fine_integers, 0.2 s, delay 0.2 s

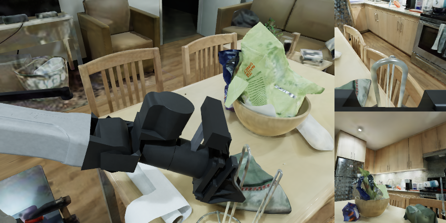R 397 -229 231, 71 -62 -33, -65 -76 2, 28. Camera 134 -363 603, 49 64 -59, 79 -61 0
39662,-22881,23093,21382,-7749,15043,2846

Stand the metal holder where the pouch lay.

40252,-17736,30434,22033,-6608,15811,2254
